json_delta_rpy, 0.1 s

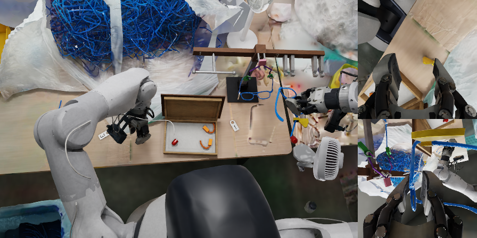R 402 -277 323, 21 66 -72, -86 48 19, 17. L 351 213 81, -45 12 -88, 67 69 -25, 55. Camera 45 54 1144, 34 0 -94, 2 -100 0

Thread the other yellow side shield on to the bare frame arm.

{"right": {"grip": 0.00}, "left": {"position": {"x": 2.7, "y": 1.3, "z": 0.4}, "rotation": {"roll": 2.1, "pitch": -1.1, "yaw": -3.5}, "grip": 0.45}}
